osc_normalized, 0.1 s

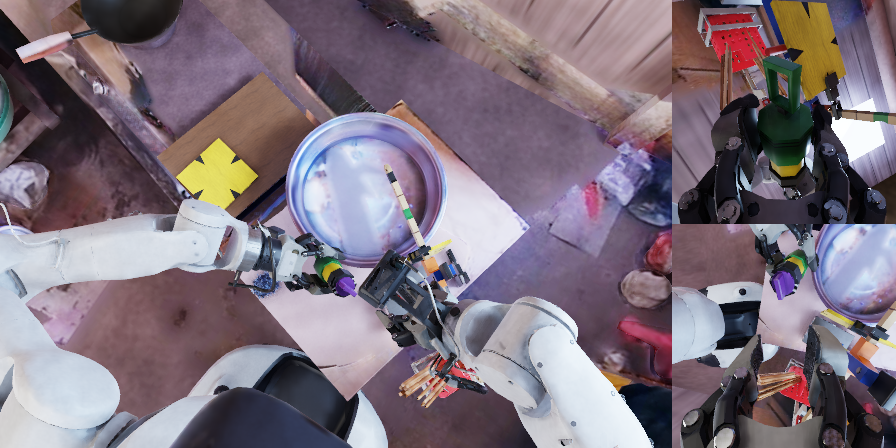R 334 -36 377, -3 60 -80, 99 -11 -12, 40. L 352 72 232, 32 -83 -46, 91 14 39, 44. Camera 236 -1 1176, 19 12 -97, 51 -86 0

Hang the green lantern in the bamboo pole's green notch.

[0.015, -0.038, 0.048, 0.048, 0.041, -0.028, 0.33, 0.012, 0.014, 0.005, 0.030, -0.082, -0.014, 1.00]
